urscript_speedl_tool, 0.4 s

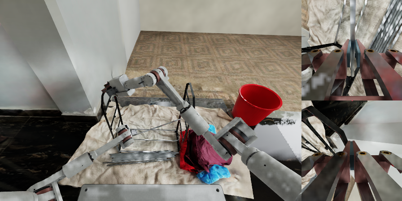R -229 468 540, -71 54 45, -46 -84 28, 0. L -135 840 503, 1 91 42, 33 40 -86, 8. Base. Camera 1029, 0 71 71, 100 0 0

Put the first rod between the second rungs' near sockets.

speedl(in_tool([0.000, 0.000, 0.000, 0.00, 0.00, 0.00]), a=5) # right
rq_move(255) # right
speedl(in_tool([-0.003, 0.001, 0.005, 0.00, 0.00, 0.05]), a=5) # left
rq_move(255) # left
set_base([0.000, 0.000, 0.000])
